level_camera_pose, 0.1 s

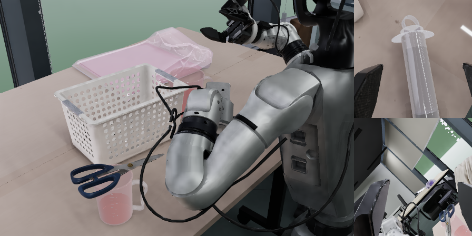R 83 312 922, -82 -37 -44, -54 76 36, 65. L 87 502 758, 8 72 69, 99 -1 -11, 71. Camera 602, 0 52 85, 100 0 0
R521578481418463456446576536065 L522626440508572569599499489071

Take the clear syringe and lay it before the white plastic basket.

done
